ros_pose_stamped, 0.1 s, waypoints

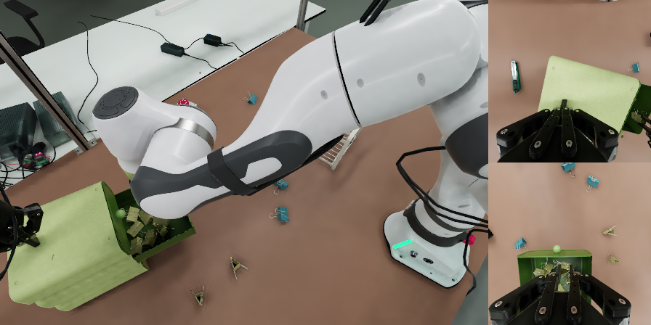R 484 -63 166, 0 -1 -100, -96 27 0, 22. L 582 196 234, 0 -1 -100, -1 -100 1, 0. Camera 153 3 780, 40 -39 -83, -70 -72 0
right_pose: {position: {x: 0.4840, y: -0.0634, z: 0.1656}, orientation: {x: 0.606, y: -0.796, z: 0.002, w: 0.004}}
right_gripper: {position: 0.0222}
left_pose: {position: {x: 0.5823, y: 0.1961, z: 0.2339}, orientation: {x: 1.000, y: -0.005, z: -0.001, w: 0.003}}
left_gripper: {position: 0.0004}

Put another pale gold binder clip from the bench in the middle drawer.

right_pose: {position: {x: 0.4845, y: -0.0639, z: 0.1445}, orientation: {x: 0.604, y: -0.797, z: 0.000, w: 0.005}}
right_gripper: {position: 0.0000}
left_pose: {position: {x: 0.5824, y: 0.1961, z: 0.2250}, orientation: {x: 1.000, y: -0.005, z: -0.003, w: 0.004}}
left_gripper: {position: 0.0000}
